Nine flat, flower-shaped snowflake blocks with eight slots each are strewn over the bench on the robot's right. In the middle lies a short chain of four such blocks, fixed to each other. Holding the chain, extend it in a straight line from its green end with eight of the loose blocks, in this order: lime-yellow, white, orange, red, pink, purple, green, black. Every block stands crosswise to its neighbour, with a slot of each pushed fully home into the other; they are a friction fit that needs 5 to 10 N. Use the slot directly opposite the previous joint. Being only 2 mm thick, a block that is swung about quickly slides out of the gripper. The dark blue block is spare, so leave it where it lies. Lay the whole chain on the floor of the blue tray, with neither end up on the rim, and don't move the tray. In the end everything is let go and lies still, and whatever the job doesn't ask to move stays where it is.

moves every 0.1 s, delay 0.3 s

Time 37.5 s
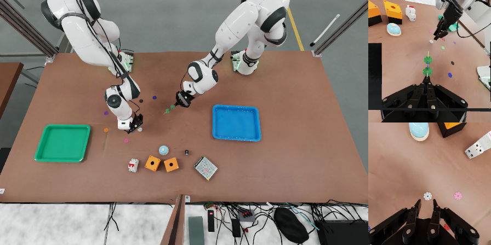C570 R418746334500600493427495432038e381605419 L483732371434574488440458568002e587609428

R506510496504510500500 L498499498496501499498
R506509497504509500500 L498499498497501499498
R505509497504508500500 L498499498
R505509497503508500500 L498499497
R505507497503506500500 L499500497
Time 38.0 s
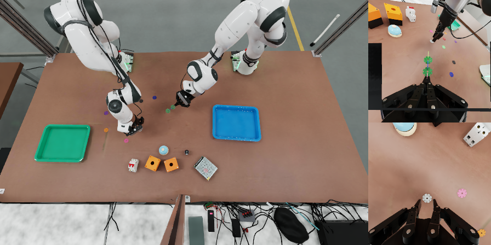C570 R418752334500600497419498442038e383608415 L484732371435575486440461570002e586609428

R506505497502504500500 L499500498
R506502497502503500500
R506501497
R506500497
R506500497
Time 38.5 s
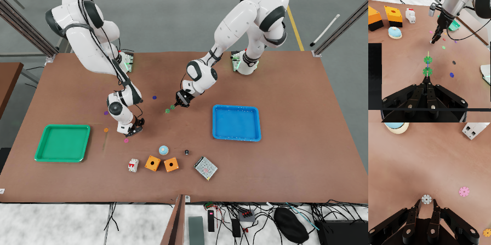C570 R417754334500600499415499447038e383609414 L483732370435575485440462570002e586609429

R505500498
R504501498
R501501499
hold
hold
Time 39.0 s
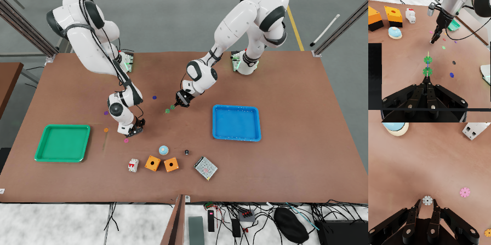C570 R419754333500600500414500449038e384610413 L483732370435575485440462570002e586609429

hold
hold
hold
hold
R500500501
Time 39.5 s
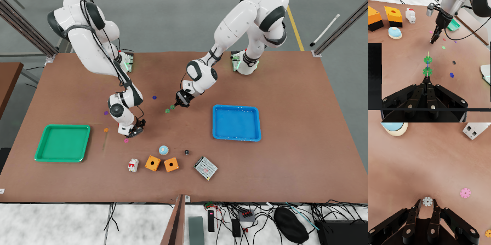C570 R419755333500600500414500449038e385611413 L483732370435575485440462570002e586609429

R500501501
R500502501
R500503501
R500504501
R500505501
R500506501
R500506500
R500507499
R500506499
R500506498
R500506497
R501505497
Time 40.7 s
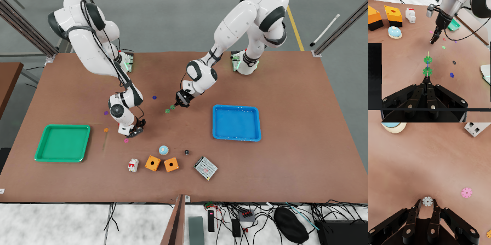C570 R419756334499600501414500449038e385611412 L483732370435575485440462570002e586609429

R501504496
R501503496
R501503496
R501503496
R501503496
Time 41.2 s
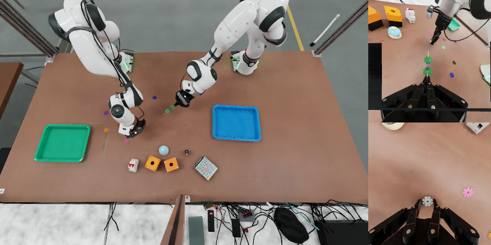C570 R419757334499600502414500449038e385611412 L483732370435575485440462570002e585609429

R501503497
R500503499
R500503499
R500502500
R500502500
R500502500
